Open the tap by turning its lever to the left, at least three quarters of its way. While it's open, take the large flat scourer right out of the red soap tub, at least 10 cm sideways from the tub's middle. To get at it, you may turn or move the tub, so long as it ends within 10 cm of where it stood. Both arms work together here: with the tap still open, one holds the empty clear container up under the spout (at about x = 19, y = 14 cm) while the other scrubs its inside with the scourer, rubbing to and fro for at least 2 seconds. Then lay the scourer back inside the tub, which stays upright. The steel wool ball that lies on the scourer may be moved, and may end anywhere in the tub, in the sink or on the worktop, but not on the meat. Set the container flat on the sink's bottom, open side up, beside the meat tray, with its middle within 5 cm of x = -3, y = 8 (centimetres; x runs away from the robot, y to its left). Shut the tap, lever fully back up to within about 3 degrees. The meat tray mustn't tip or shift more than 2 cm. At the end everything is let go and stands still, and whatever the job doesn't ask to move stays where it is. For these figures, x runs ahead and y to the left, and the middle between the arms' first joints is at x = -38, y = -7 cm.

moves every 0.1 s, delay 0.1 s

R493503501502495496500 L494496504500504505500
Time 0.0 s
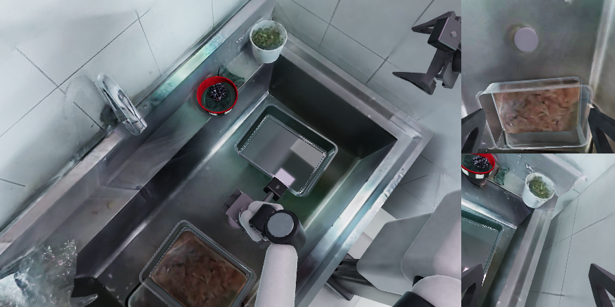C572 R586635349441560554536460584089e689608292 L510707273497600502574503433089e514620196

R487506503504491492500 L487492507499507510500
R481508503505487490500 L483488511498510514500
R479509503506486489500 L481487513498511515500
R478511503506485488500 L479486512498511516494e501483515
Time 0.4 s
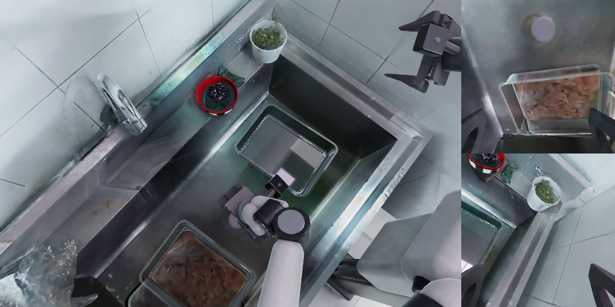C572 R581637349440563549520452586089e686603296 L505703277482598502565514425089e514618198

R477512503506485488500 L479486512498511516494e502481515
R478513504506486488500 L478483516500512517495
R478513503505486488500 L478482519500512517500
R478513502505485488495e475478510 L478484516499512517500
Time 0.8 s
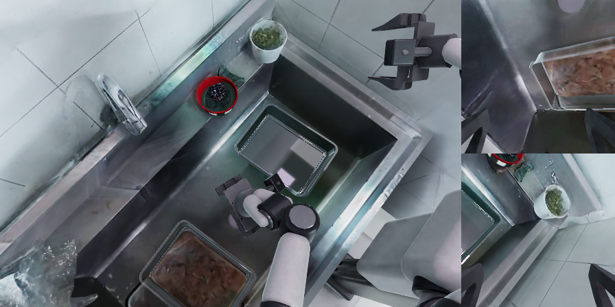C572 R571640350441569543494444582089e678595303 L498698281461592505549525416083e515613204

R477512503506485488495e473478509 L481487513498512516500
R477507504508485488500 L480485514498512516495
R473505503508484489500 L479485515499512516495
R477514504506485488500 L479485515499512516495
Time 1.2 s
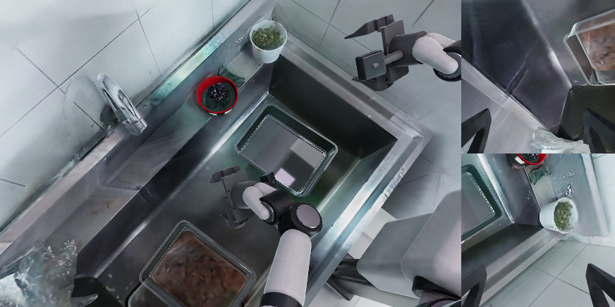C572 R562645351445575536467441574084e668587308 L490692287442581511528533410079e515609208

R476514503506485488500 L480486514498512516500
R475513503506485488500 L480485514498512517500
R475513503506485488500 L480485514499512517500
R474515503506485489495 L481486514498512516495
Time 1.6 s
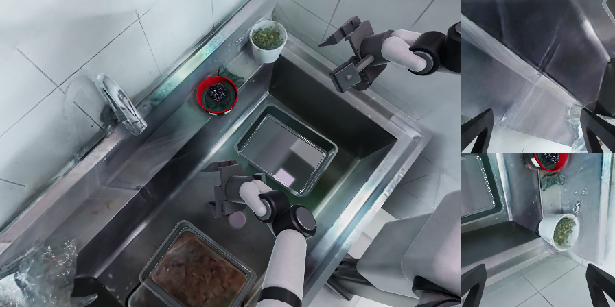C572 R552650353451581531444443560084e655582314 L482686292427565521505535407075e516606211

R474515503507484489495 L481486514498512516495e502493512
R473517503506484488495 L481485515498512517500
R473516503506485488500 L480484515499511517500
R471518503506485488500 L480484516499511516500
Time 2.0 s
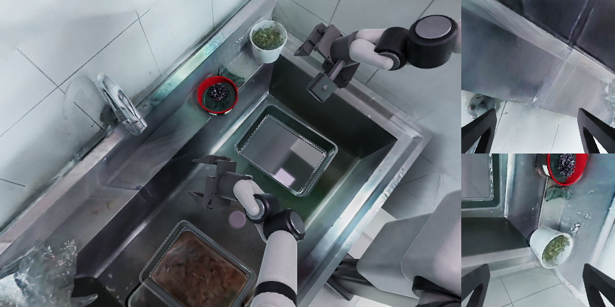C572 R542656354458586529424449540078e641580319 L475681298419548533481532407070e517604215

R471519502506485488500 L480485514498511516500
R470520503506485488500 L481486513498512517494
R469521502506485488500 L482486513498512517494
R481514501504491493500 L489493508499507510500e497506499
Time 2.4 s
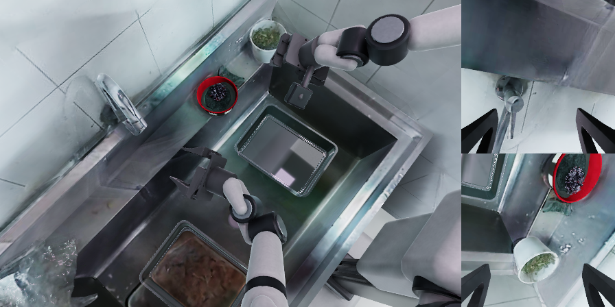C572 R530663356466590528410460519078e626581323 L468675304416529546459524412066e517604218

R481515500504491493495 L489491508499506509500e496508497
R476518504505488491495 L485492508498507511500
R478515504504491493500 L483495502498505510500
R479519499503491493500 L486495504498506509495
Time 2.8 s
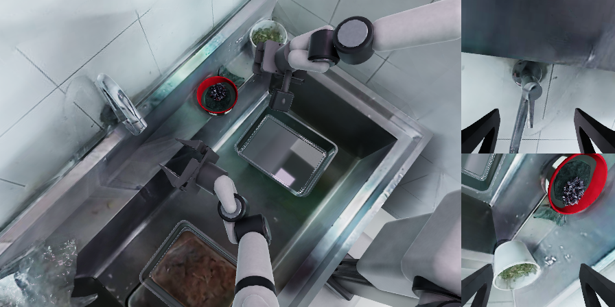C572 R521668357472591529405469504073e614584325 L463669308418516555447516416064e516606219

R474519502504489491500 L489494510498508511495
R476517504504491493500 L488494508499507510500
R477520500504490493500 L490496505499506509500e496509499
R474522502504489491500 L491496506498506509500e496509498
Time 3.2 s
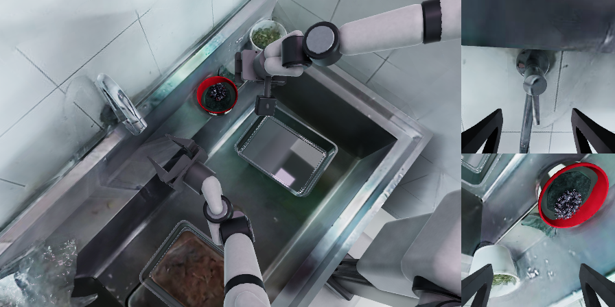C572 R512675358477592530403479490073e602590326 L459667311423505563437507422059e515608220

R473521503504490492500 L488495504499504508500
R476522500503491493494 L489499498499501504500
R480520500503493494494 L496501499
R483516501503494495500 L498501499
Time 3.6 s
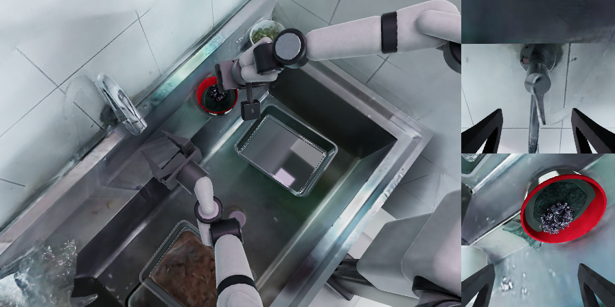C572 R502682359482593532403490477069e591599325 L456665313426500567433501426059e514610221

R486513501502495496500 L498500499
R489510502502496497500 L498500499
R494507501502497497500 L498500499
R495506501501498498500 L498500499
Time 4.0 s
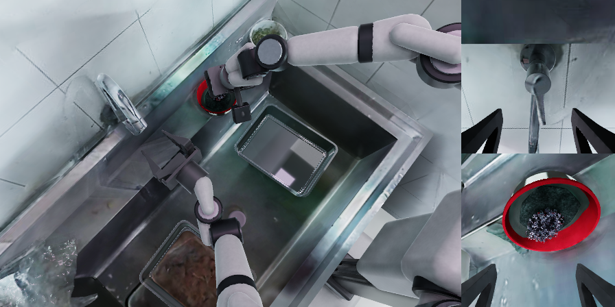C572 R496687360485593533405495470067e584605324 L456665313426499567433501426059e514610221

R494505502501498498500
R496505503
R497505501501498498500
R496504501501498498500
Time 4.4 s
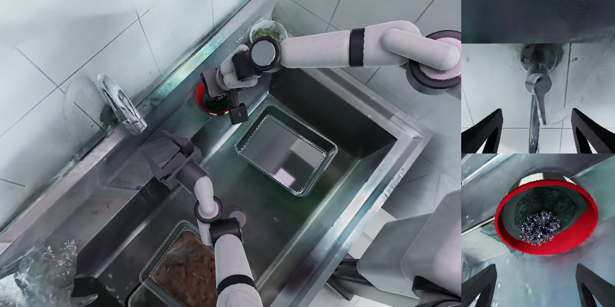C572 R494689360486593534405497468067e581608322 L456665313426499567433501426059e514610221

R496504502
R496505502502499498500 Le499502495
R499504502 Le499502495
L499501497
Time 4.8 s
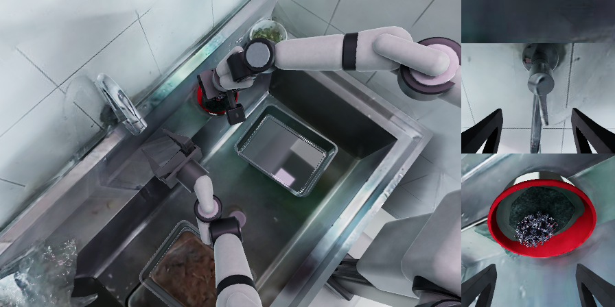C572 R492690360487593534406499466067e579610321 L456664314426499567433501426059e514611220

R501500502 L500501498
R501500503 L500500499
R501500502
hold
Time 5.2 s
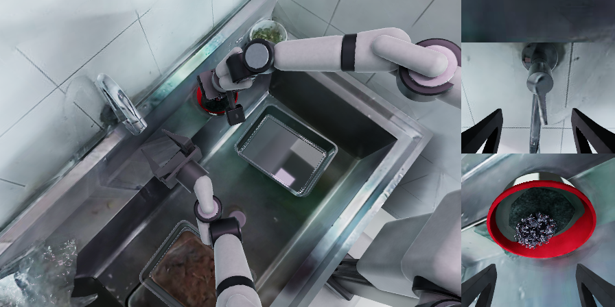C572 R492690360487593535406499466067e578610321 L456665314426499567433501426059e514611220

hold
hold
hold
hold
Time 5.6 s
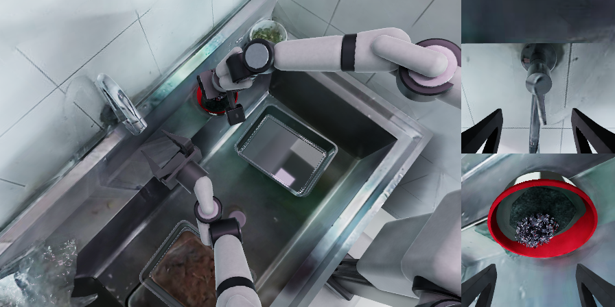C572 R492690361487593535406500466067e578610321 L456665313426499567433501426059e513611220

hold
R499505504501500501500 L493500505
R497511508 L486501511
R495520513502500501491 L478501518
R493526513503499502491 L477503524
R494528505501499502495 L482503523
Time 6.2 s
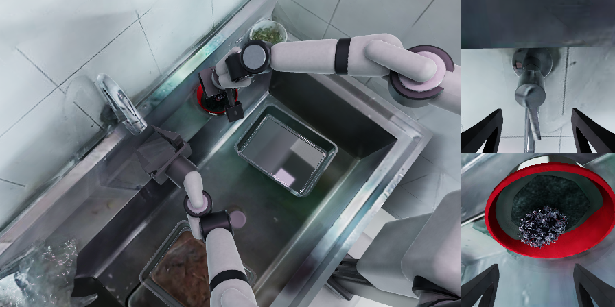C572 R492695366488591539406501467060e576614320 L449665317425499566434500425059e512614223

R495526500 L486504519
R496520499 L493503511500501499462
R498518498 L499502506500501499462
R498509497500499501486 L501501503500501500477
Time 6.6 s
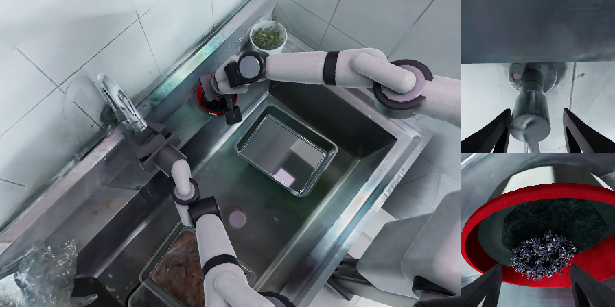C572 R491704368487591540406501467058e573621319 L444665323426499567433500426037e511618227

R497501498500499501486 L500501501500500499492
R498497500500500501470 L499500501516500486492
R498497500500500501478 L499500501531500473492
R499497500500500501489 L499502499537500468490
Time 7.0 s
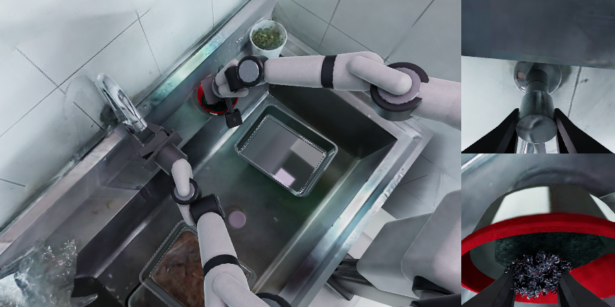C572 R491707367487591539406501466032e572623319 L444665323426499567434519427030e510621226

R499496501501500501490 L500503500537500467490
R498489500500500501490 L500503500537500468490
R498483501500500501490 L500503500537500468490
R502471508501501501490 L500503500536500468490
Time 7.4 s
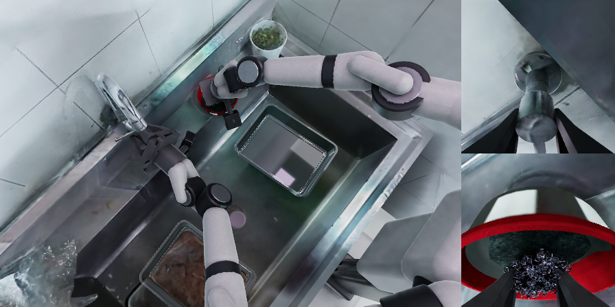C572 R490705365486591538406500465032e573621319 L444666323425499567459579455030e508633220

R508465511502501501490 L501502501536500469490
R507475510 L501501501522500481490
R516489519504503500490 L500501501507500494524e503521494
R524497525506504500490 L501499501501501500524e503517494
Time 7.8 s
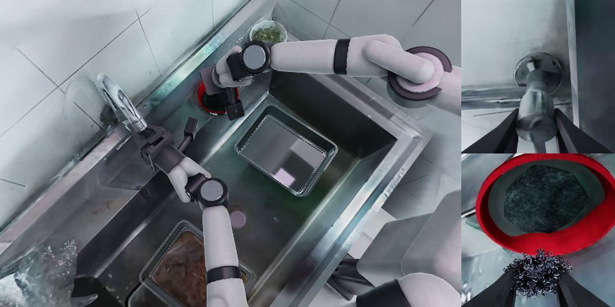C572 R492694368485590541406500465032e577614321 L443666323425499566490599489033e508644216

R529500528506504500490 L501501500500500500518
R528499530505504501490 L508505497
R524498529505503502490 L511502491
R519501521504503501490 L508497489e504509485
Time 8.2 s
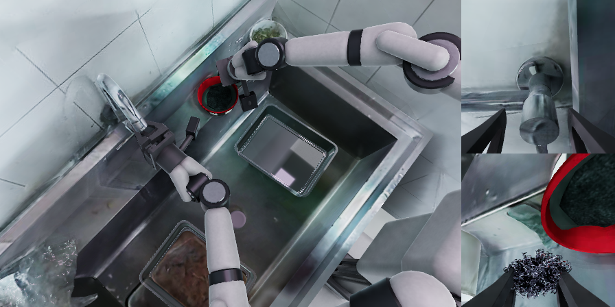C572 R503696377489587548405505469032e583611325 L446666323426499567490599490053e508647214

R512507514503502501490 L513499482e505508479
R506511511 L522506477498500500500
R505514510 L524506477
R504520509 L521510482494503500500
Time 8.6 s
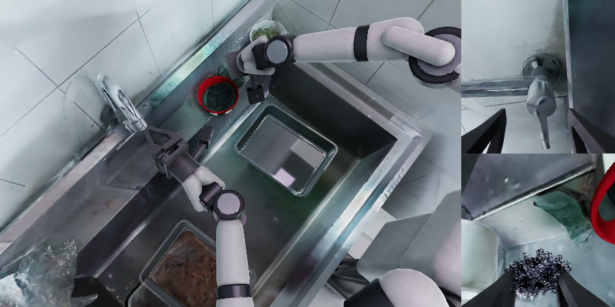C572 R508698383490585551404505472032e585612327 L453666317427500568491599490053e510647207

R503523510 L524517490490506499500e505494480
R500518505 L518515494491505499500e505499485
R499516502 L518517498491507498500
R499515503 L521521501487509498500
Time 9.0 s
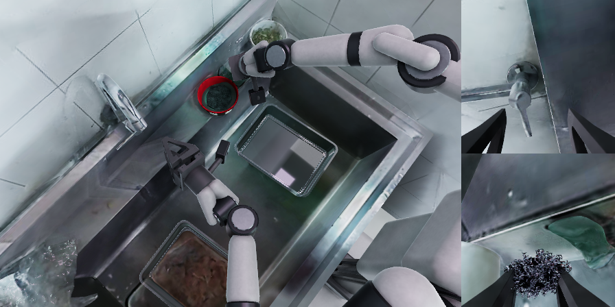C572 R510706386491585551404506472031e584617328 L462673313432510573492597479053e511645200

R499510504 L515515501491507499500
R499505501501500501519 L515512502492507500500
R497500499501500501519 L519516502488509500500
R497499500500500501514 L515513501491507499500
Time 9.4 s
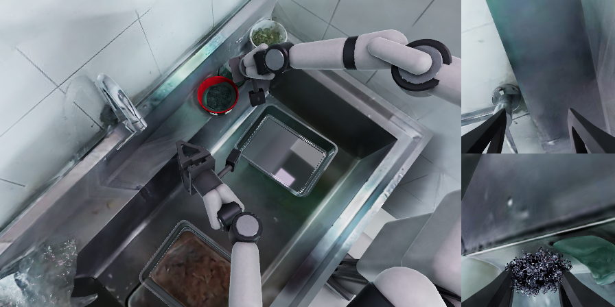C572 R510709388491585552404506473041e583620328 L470681314441523578491593465053e512642198

L514513501491507499500
R499499501 L519517503488509499500
L514513502491506500500
R499493498 L515514502491507500500
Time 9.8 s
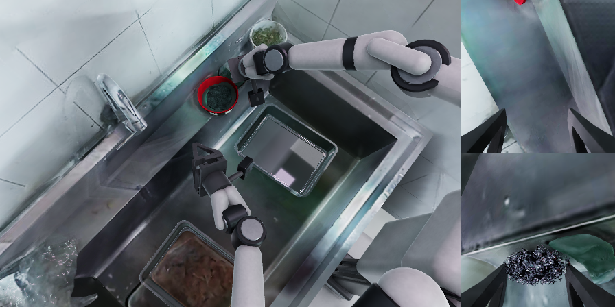C572 R510709388491585552404506473049e583620328 L478689314451537579490588453053e512639197

R499487496 L520519503488510499500
R499489496 L515513502491507500500
R500479497 L512513501492506500500
R503471493 L517517503489508499500
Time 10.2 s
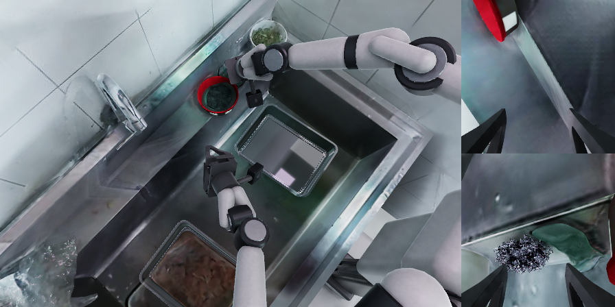C572 R507706384488585551404504471049e583617328 L485696315461548578486581443053e512638198

R501473495 L514516502491507500500
R494476491501502500500 L515512505492507500500
R491479482499503500500 L517515504490508499500
R490483478497502500500 L517515504491508499500
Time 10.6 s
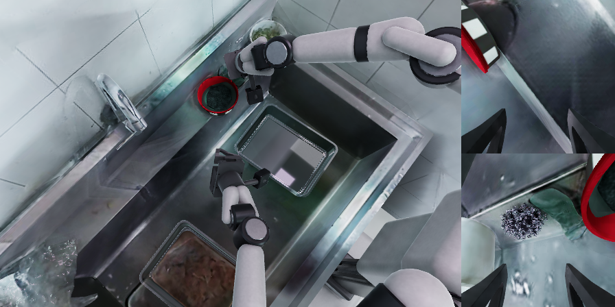C572 R507695381489585551404505472049e585610326 L492704315470560574481572434053e511637199

R485488474497503501500 L515515504491507500500
R481491472497504501500 L516517504490508500500
R480495470496503501500 L518515505491508499500
R478500470496502501509 L519517505490509499500
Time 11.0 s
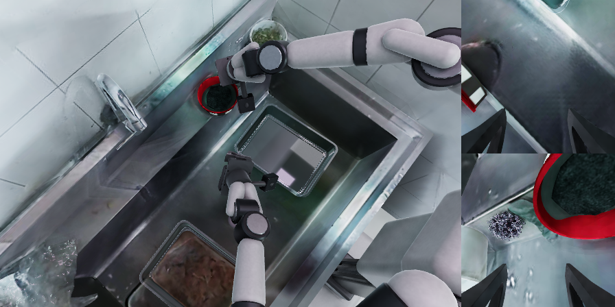C572 R501691371490587548403502476049e583608324 L499711315479571567476563426053e511638202

R478503474496504501509 L522521505487510499500
R486504483497503501505 L515514505491507500500
R492512488498501499519 L517513507492508500500
R493514495499501499518 L519520505488510499500
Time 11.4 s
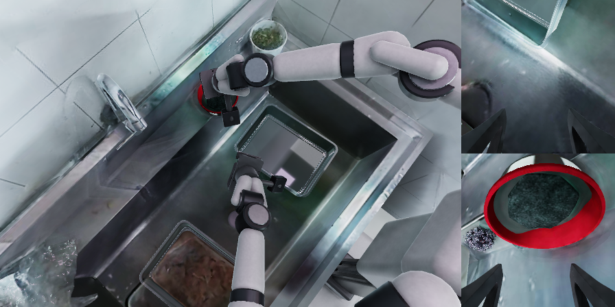C572 R492691362489589545403499477061e578610320 L507719316489581557468552421053e510641207

R497510499500502499511 L516515504492507499500
R500505499 L517514506493507499500
L520520504488509499500
L517515505491507499500
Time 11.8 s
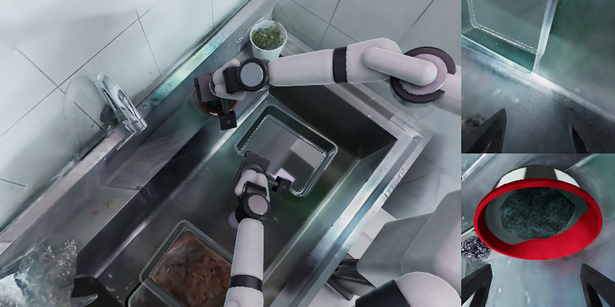C572 R491694362490589544402499479075e576612319 L514728315496589545460540418053e509644213

L520513508492508498500
L520518505489509498500
L516514505492506499500
L517510506494506498500
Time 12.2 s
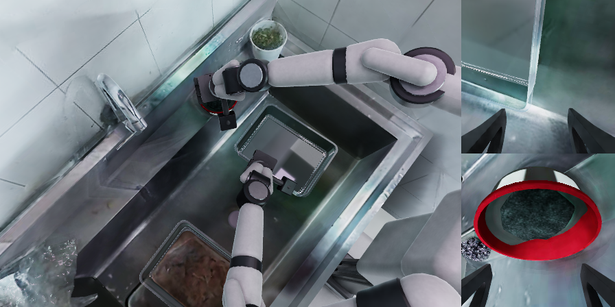C572 R491694362490589545402500479075e576613319 L521735316502595532451529417053e509648221

L514512504493506498500
L513512505493505499500
L513509505495504499500
L510506504497503499500
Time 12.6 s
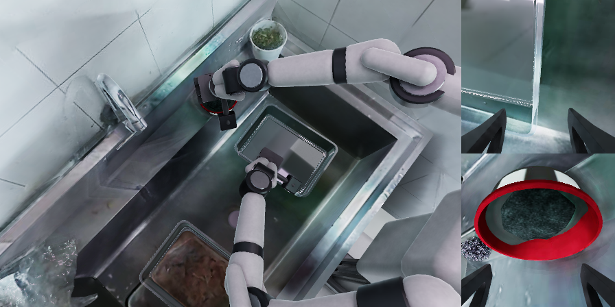C572 R491694362490589545402500479075e576613319 L526740317506597522446522419053e510651227

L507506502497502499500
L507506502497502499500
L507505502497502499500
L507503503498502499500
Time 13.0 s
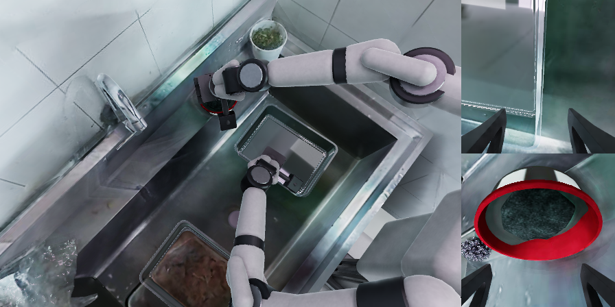C572 R491694362491589545402500479075e576613319 L528742317508598518443519420053e511652230

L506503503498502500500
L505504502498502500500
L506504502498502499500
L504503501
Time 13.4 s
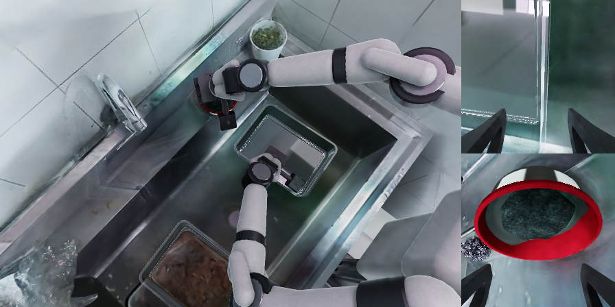C572 R491694362491589545402500479075e576613319 L530744317508599515441517421053e511653232

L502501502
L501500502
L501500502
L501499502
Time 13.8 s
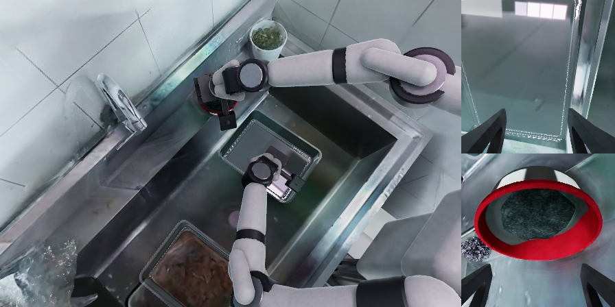C572 R491694362491589545402500479075e576613319 L530744317509599514440516421053e512654233

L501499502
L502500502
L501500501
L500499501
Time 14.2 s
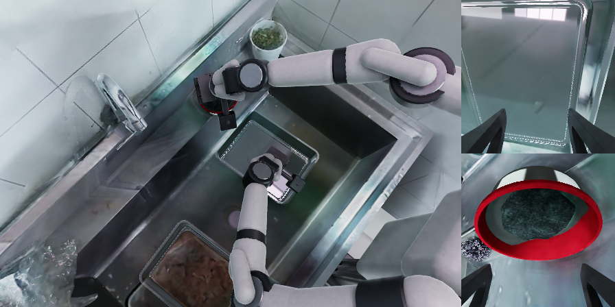C572 R491694362491589545402500479075e576613319 L531745317509599513440516421053e512654233

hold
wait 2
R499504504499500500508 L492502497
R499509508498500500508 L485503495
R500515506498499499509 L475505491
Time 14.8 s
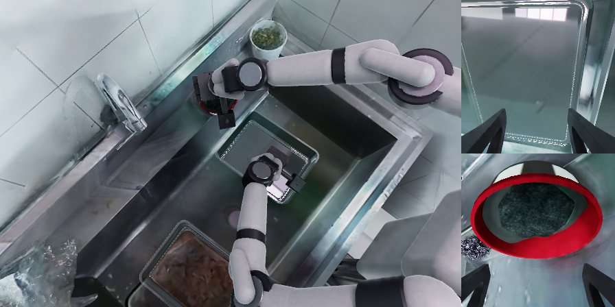C572 R491694364491589545402500480080e575614319 L530745317510599513440516422053e512654233

R499518501498498499505 L467506487
R498514497 L470506487
R498515496 L476513491500500501495
R498517498 L479520494501501501495
